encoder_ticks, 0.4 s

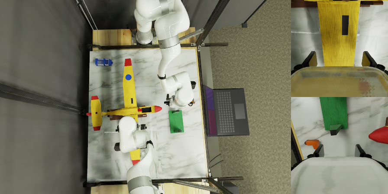R joints 20 19 -75 1 55 200, -180 -11 147, -1 2 -100, 100 -5 -1, 73. L joints 13 -4 -50 -1 59 190, 91 134 157, -1 9 -100, -100 -6 1, 88. Camera 16 134 1284, -1 -17 -98, -100 3 0
2273,2262,1191,2056,2675,4326,73,2199,2003,1476,2041,2723,4211,88

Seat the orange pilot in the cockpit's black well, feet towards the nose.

2417,2428,1136,2053,2579,4475,75,2199,2003,1476,2041,2723,4211,89
